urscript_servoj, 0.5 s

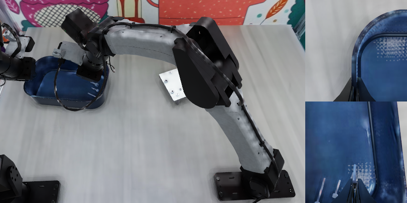R joints 52 135 113 -39 -1 -26, 350 152 70, 29 39 -88, 95 -25 20, 6. L joints 10 95 51 -21 10 14, 366 333 51, 45 -11 -89, -13 -99 5, 4. Camera -118 -12 636, 53 -5 -85, -5 -100 3
servoj([0.9086, 2.3496, 1.9652, -0.6846, -0.0130, -0.4550]) # right
rq_move(240) # right
servoj([0.1773, 1.6607, 0.8974, -0.3609, 0.1830, 0.2516]) # left
rq_move(244) # left

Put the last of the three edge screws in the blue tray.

servoj([0.9186, 2.3726, 1.9263, -0.6601, -0.0053, -0.4314]) # right
rq_move(255) # right
rq_move(253) # left
